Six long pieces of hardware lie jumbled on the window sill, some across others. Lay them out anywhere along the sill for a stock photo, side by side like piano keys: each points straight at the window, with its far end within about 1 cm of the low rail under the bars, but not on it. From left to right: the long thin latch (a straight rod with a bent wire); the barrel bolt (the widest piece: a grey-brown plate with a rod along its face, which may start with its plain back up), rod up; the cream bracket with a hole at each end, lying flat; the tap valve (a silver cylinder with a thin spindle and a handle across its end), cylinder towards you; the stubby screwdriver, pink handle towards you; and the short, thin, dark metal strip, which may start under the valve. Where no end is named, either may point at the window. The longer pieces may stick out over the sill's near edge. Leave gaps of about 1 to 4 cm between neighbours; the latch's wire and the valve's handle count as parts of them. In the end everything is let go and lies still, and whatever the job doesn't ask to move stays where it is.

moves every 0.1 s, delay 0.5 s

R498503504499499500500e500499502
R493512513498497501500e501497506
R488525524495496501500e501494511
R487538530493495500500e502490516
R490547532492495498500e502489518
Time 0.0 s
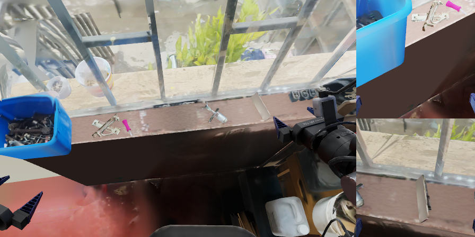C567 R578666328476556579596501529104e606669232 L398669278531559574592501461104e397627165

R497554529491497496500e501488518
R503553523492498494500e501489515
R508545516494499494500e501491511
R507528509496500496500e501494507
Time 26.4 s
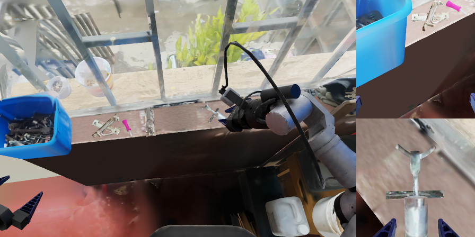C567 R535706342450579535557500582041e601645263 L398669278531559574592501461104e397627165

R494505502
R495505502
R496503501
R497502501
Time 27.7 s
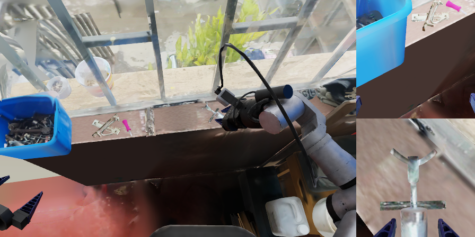C567 R532709344449579535557500582041e599647264 L398669278531559574592501461104e397627165

R500500500500499500460
R500500500500499500460
R500500500500500500474
R500500500500500500478
R500500499500500500477
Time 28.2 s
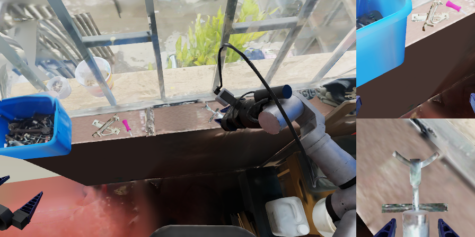C567 R532709344449579535556500583041e598647264 L398669278531559574592501461104e397627165

R500500499500500500477
R500492499
R501483499
R499483501500501500490
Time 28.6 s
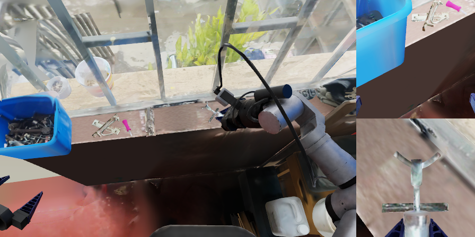C567 R532709344449579535556500583023e598647264 L398669278531559574592501461104e397627165

R498489501500502499490
R499496500
R500498500
hold
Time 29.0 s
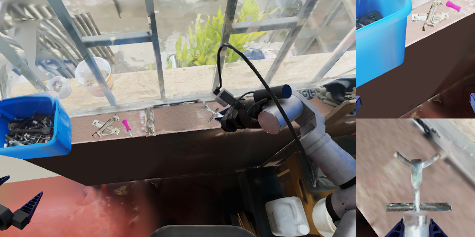C567 R531707343449579534556500583023e599647265 L398669278531559574592501461104e397627165

hold
hold
hold
hold
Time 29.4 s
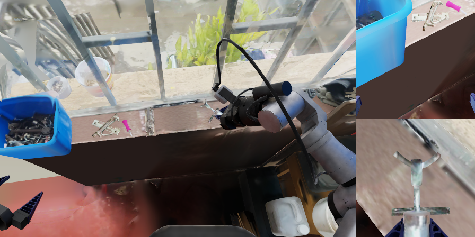C567 R530704343450579535557500582023e599645265 L398669278531559574592501461104e397627165

hold
R494500499498504499490
R488501498495508498490
R478500496494510498490
R475501496493513497490
R472501496493514497490
R472500496494514497490
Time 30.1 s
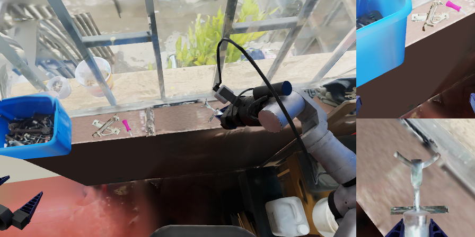C567 R531704343453581536561501580023e597644266 L398669278531559574592501461104e397627165

R474501497495514496490
R474501497495514496490
R474501496495515497490
R475501497496516497490
